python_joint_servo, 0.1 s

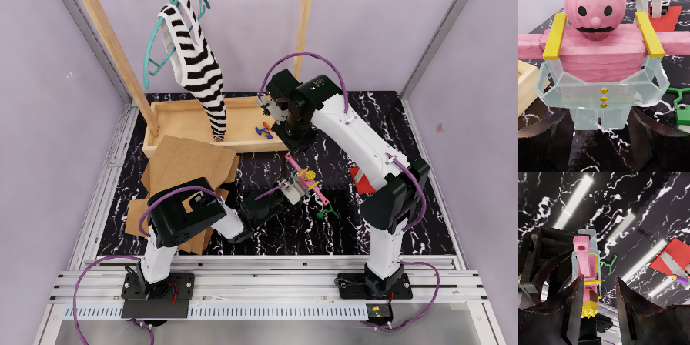R joints 37 113 121 -84 6 -4, 316 -90 221, 26 7 -96, 63 -77 11, 33. L joints -60 117 41 75 -7 15, 282 -107 92, 61 -79 -3, -77 -58 -27, 54. Camera -118 7 853, 51 2 -86, 0 -100 -2
right.servo_j([0.642, 1.967, 2.109, -1.466, 0.105, -0.077])
right.gripper.move(0.033)
left.servo_j([-1.045, 2.049, 0.710, 1.306, -0.123, 0.267])
left.gripper.move(0.054)

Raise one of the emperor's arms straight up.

right.servo_j([0.646, 1.957, 2.133, -1.428, 0.074, -0.030])
right.gripper.move(0.032)
left.servo_j([-1.045, 2.050, 0.710, 1.307, -0.123, 0.266])
left.gripper.move(0.014)
